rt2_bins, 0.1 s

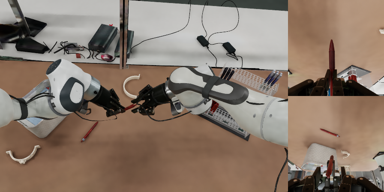R 489 -53 296, -2 76 -65, -100 -3 0, 44. L 492 0 264, 2 -64 -77, 100 3 0, 8. Camera -10 -6 1097, 57 -9 -82, -3 -100 9

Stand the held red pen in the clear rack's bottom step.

0 128 128 128 128 128 128 140 128 128 128 128 128 128 255
